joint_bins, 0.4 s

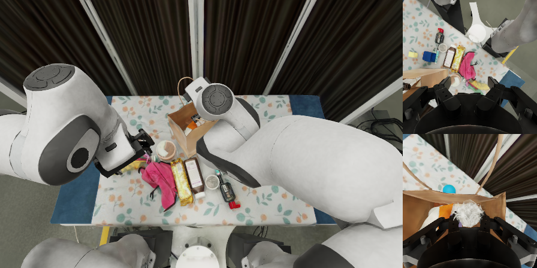R joints 5 2 18 -142 -28 167 -37, 514 -11 207, 43 8 -90, 61 -76 22, 41. L joints -15 -48 5 -154 -3 101 85, 269 182 335, -11 -8 -99, -62 78 1, 85. Camera 121 -23 901, 39 4 -92, 5 -100 -2

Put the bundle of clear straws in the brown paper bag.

128 132 126 129 119 131 135 92 128 128 128 128 128 128 128 255
